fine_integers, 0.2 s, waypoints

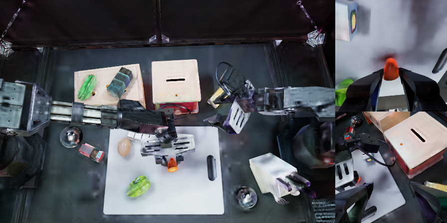R 84 -146 156, 21 66 -72, 87 -47 -17, 63. L -34 -30 41, -23 -13 -96, 4 -99 13, 24. Camera -190 -24 833, 38 0 -93, -3 -100 -1
8445,-14623,15643,-22096,-12147,-7367,6280,-3417,-3047,4103,29899,433,-3604,2383

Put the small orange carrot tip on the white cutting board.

8427,-14614,15669,-22086,-12152,-7375,6280,-3397,-2756,3316,30066,404,-3693,1918
